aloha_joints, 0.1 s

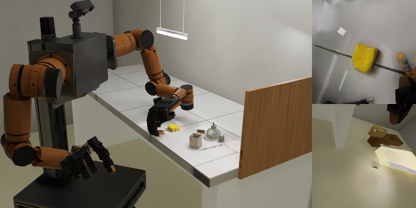R joints 85 -99 55 69 -104 -126 -44, 335 -547 119, 77 0 -64, 1 100 0, 150, tips -94 -46 167, -184 -207 115, -160 -231 111, -37 -90 42, -19 -109 34. L joints -102 -84 -97 79 -92 -88 -75, 325 124 38, 0 4 -100, 35 -94 -4, 87, tips -97 65 156, -129 156 153, -104 176 151, -37 91 43, -18 109 35. Camera 949 -1612 854, -33 88 -34, 94 35 0
[-1.773, -1.466, -1.692, 1.372, -1.598, -1.541, -1.315, 0.58, -0.097, 0.065, 0.156, -0.129, 0.156, 0.153, -0.104, 0.176, 0.151, -0.037, 0.091, 0.043, -0.018, 0.109, 0.035, 1.486, -1.724, 0.966, 1.209, -1.816, -2.197, -0.767, 1.00, -0.094, -0.046, 0.167, -0.184, -0.207, 0.115, -0.160, -0.231, 0.111, -0.037, -0.090, 0.042, -0.019, -0.109, 0.034]

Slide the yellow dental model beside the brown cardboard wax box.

[-1.772, -1.467, -1.690, 1.363, -1.597, -1.541, -1.305, 0.57, -0.097, 0.065, 0.156, -0.128, 0.156, 0.153, -0.104, 0.176, 0.151, -0.037, 0.091, 0.042, -0.019, 0.109, 0.035, 1.486, -1.724, 0.966, 1.209, -1.816, -2.197, -0.767, 1.00, -0.094, -0.046, 0.167, -0.184, -0.207, 0.116, -0.160, -0.230, 0.112, -0.038, -0.091, 0.042, -0.019, -0.109, 0.034]
